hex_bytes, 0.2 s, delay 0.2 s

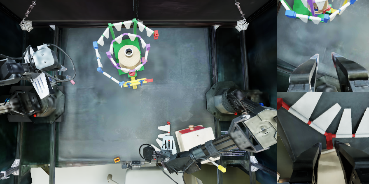R 173 817 -197, 17 98 8, 0 -8 100, 24. L -246 559 116, 49 85 20, 39 -2 -92, 23. Camera 857, 2 100 9, 100 -2 0

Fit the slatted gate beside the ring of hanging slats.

8008007F88008008009B98008008008008008009CD
